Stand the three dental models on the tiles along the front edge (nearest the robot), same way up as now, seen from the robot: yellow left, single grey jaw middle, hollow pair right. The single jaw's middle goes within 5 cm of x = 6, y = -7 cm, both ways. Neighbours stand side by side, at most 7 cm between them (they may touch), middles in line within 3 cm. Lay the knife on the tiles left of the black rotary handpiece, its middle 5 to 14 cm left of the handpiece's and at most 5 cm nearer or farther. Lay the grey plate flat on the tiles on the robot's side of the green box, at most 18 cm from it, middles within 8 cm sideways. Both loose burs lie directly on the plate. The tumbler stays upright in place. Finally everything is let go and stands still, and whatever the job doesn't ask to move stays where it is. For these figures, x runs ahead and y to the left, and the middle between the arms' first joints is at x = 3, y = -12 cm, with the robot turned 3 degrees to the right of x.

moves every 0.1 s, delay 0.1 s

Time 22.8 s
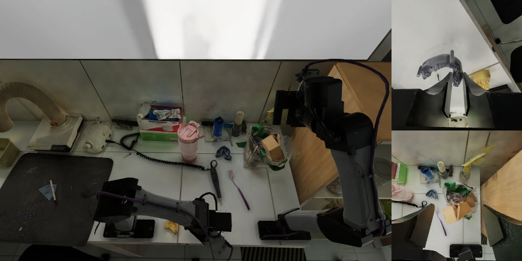C555 R574636362502556583600499498087 L498732295504600498434501425019

L499517495499502500490
L497514495499502500490
L497508495
L498503495
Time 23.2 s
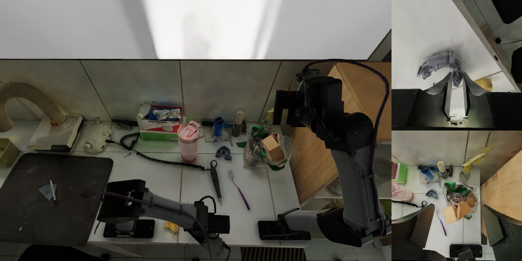C555 R574636362502556583600499498087 L496738295503600498433500426019

L500500495
L500499495
L499499496
L498499496
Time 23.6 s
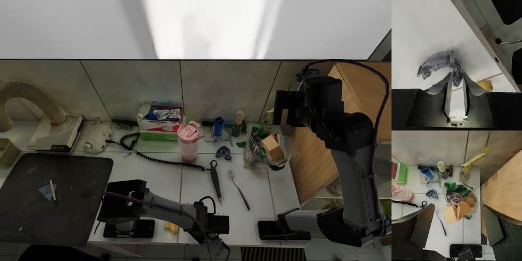C555 R574636362502556583600499498087 L497739295503600498433501426019

L498499496
L498499497
L498499498
hold
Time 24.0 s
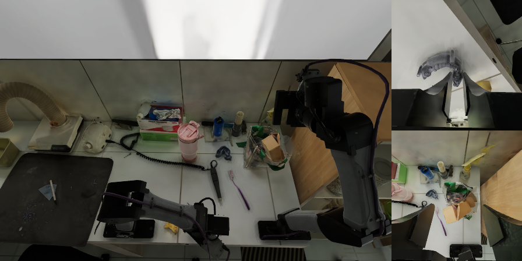C555 R574636362502556583600499498087 L497739294503600497432500427019

hold
hold
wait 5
L499499500500500501521
L499499500500500501521
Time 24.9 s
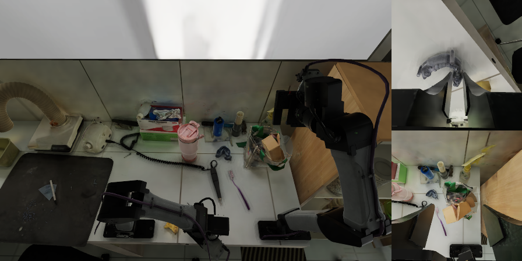C555 R574636362502556583600499498087 L497739294503600497432500427020

L499499500500500501517
hold
hold
hold
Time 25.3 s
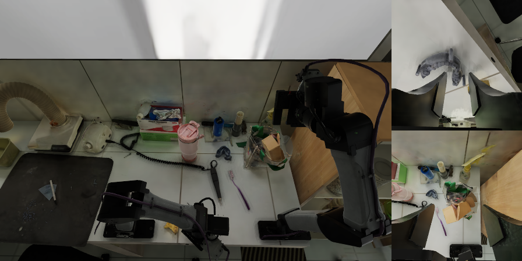C555 R574636362502556583600499498087 L496739294502600497432499427038

hold
L492485501501499504500
L483470503502498508500
L498452511503488501500
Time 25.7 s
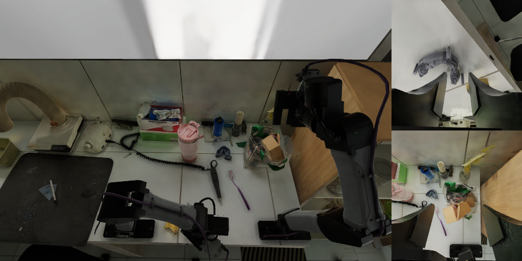C555 R574636362502556583600499498087 L494738294499600497432497427038

L517440519504479491500
L532442536506466484500
L537450550507458482500
L535463560508453484500
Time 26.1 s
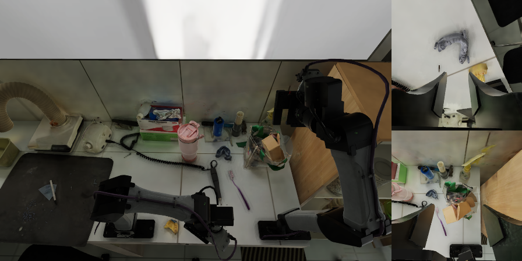C555 R574636362502556583600499498087 L500722298508600498446503416038

L535469562508451484500
L536476564508450484500
L537481565507450484500
L538485567507450483540
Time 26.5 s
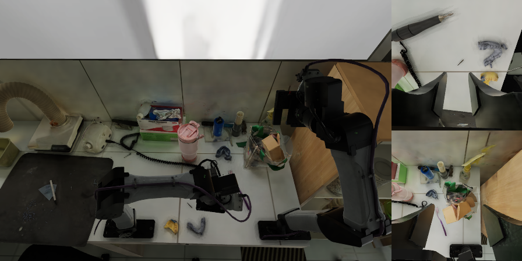C555 R574636362502556583600499498087 L510712316520597510489513401038

L540485569508450481540
L543484572509449479533
L545484575510449477509
L545486577510448476505
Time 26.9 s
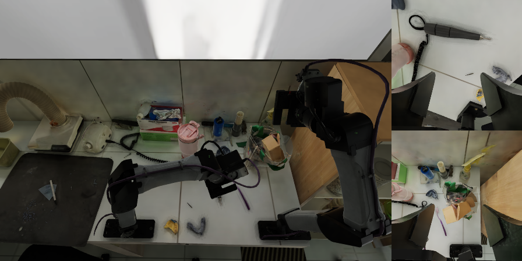C555 R574636362502556583600499498087 L517709334523594524535515408083

L544487579511448475500
L543491581511450474500
L542493584512451474500
L534504583511458476500
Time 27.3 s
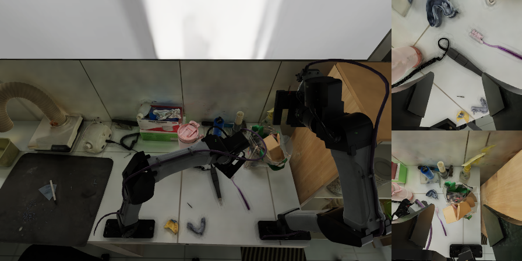C555 R574636362502556583600499498087 L527707354523588541574511434086

L526512581511464479500
L513524563508473486500
L508528549507481492500
L509517534507487493500
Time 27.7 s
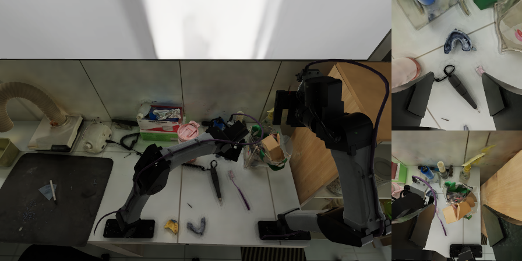C555 R574636362502556583600499498087 L530715371518585550591505459086

L509507526507491493500
L509500522507492493500
L507500521507493494500
L506500520507493495500
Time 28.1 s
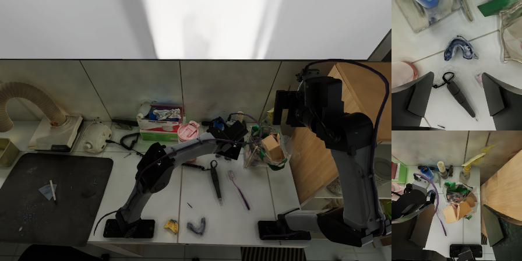C555 R574636362502556583600499498087 L531717373518584551593503463086

L505500519507493495500
L504501517506494496500
L503503513504496497500
L503504508502498499500
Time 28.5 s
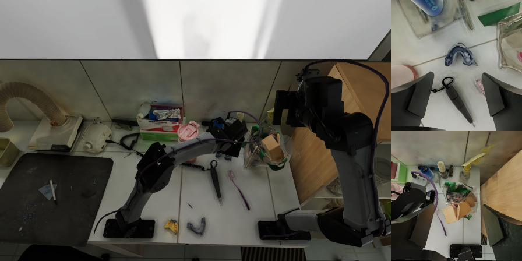C555 R574636362502556583600499498087 L532717377518581556594502467086

L502503503
hold
L501498499
L501497499
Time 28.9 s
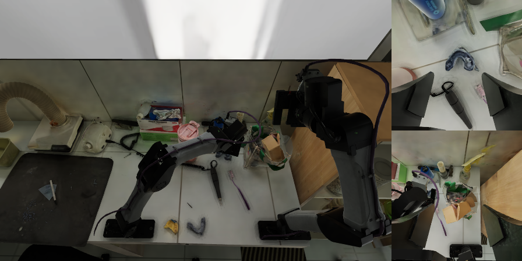C555 R574636362502556583600499498087 L532718378517580557595502469086

L501497499
L501497499
L501497499
L501497499
L501497499
L501497499
L501497499
L508501509501502498500
L515505518502503497500
L517515521502503496500
L515525519502502497500
L508533510500502499500
L504536504
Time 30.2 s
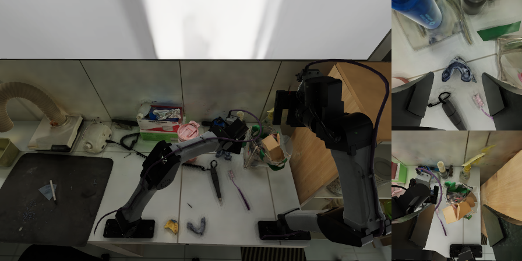C555 R574636362502556583600499498087 L536722383519579559595501469086

L499535499498503501500
L496535497497503502500
L498525498498503502500
L499518499498502501500
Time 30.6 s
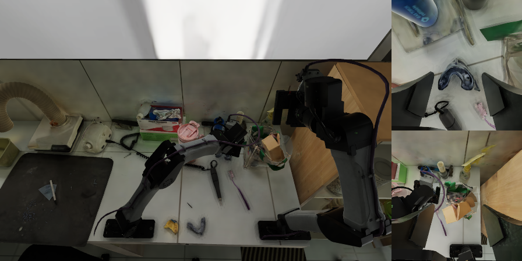C555 R574636362502556583600499498087 L536730383518579558595501469086

L499513500
L499512499
L499512499
L498512499
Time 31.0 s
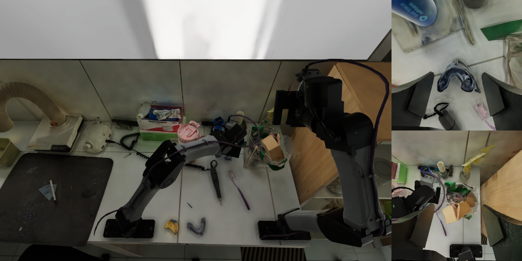C555 R574636362502556583600499498087 L536731383519579558595501468086

L498512499498502501468
L497509499499502501468
L499504499499501501480
L499503499500501501486
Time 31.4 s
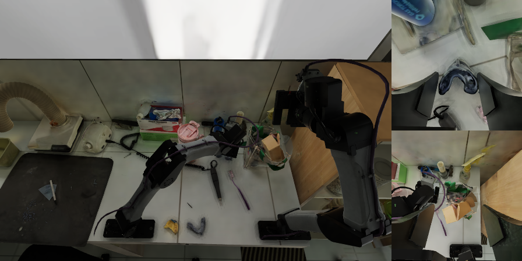C555 R574636362502556583600499498087 L536733383519580557594501467069

L498503498499500501486
L498503498499500501486
L498503498
L498503498
L498503498
L498503498
L498503498
L498503498
L498503498
L498503498
L498503498
L498503498
L498503498
L498503498
L498503498
L500487497499494497490
L502471497498489492490
L499456476498486487490
L499441456499486481490
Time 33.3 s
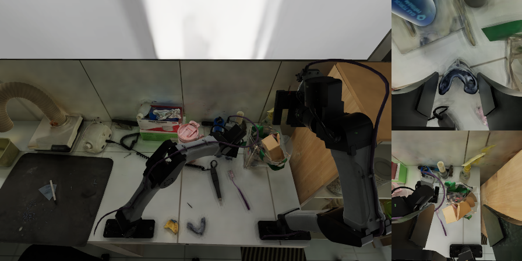C555 R574636362502556583600499498087 L535732383519580557596499471069

L494438431500497486490
L500435418504508490490
L505439414507519494490
L503449414507525498490
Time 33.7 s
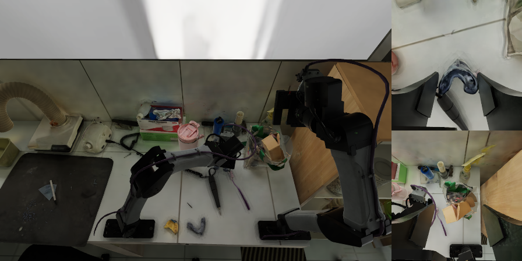C555 R574636362502556583600499498087 L530726361522582553595494470069

L499459417508528499490
L498464420508530500490
L499471420508530497490
L503474420507530495490
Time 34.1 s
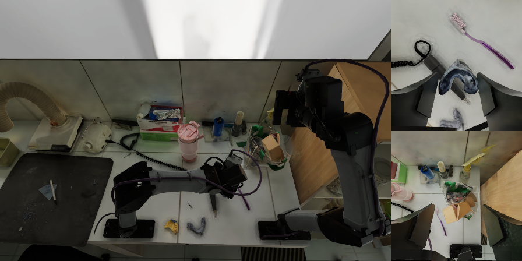C555 R574636362502556583600499498087 L529722331533583546582500442069

L504482425505528492490
L509485431504525488490
L510492449502519487490
L512497462501514487490
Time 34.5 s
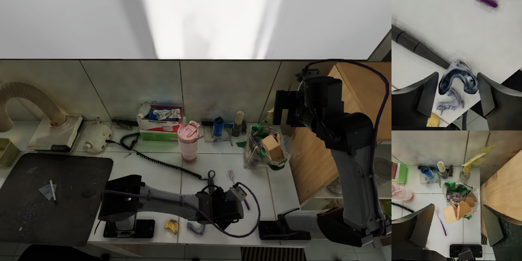C555 R574636362502556583600499498087 L524727306540584536561505421069

L515495479501508487490
L518492489501504487490
L519491493501503488490
L514496495501502491490
